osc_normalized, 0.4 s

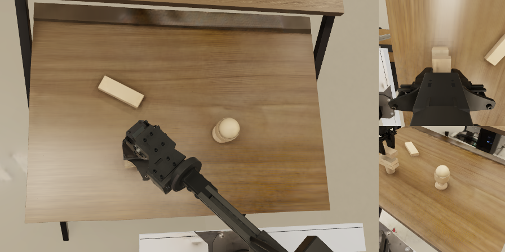R 239 195 92, 0 0 -100, 100 4 0, 27. Camera 157 245 777, 18 -20 -96, -7 -98 19

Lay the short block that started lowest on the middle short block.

[0.005, 0.001, -0.022, 0.002, 0.011, -0.005, 0.16]
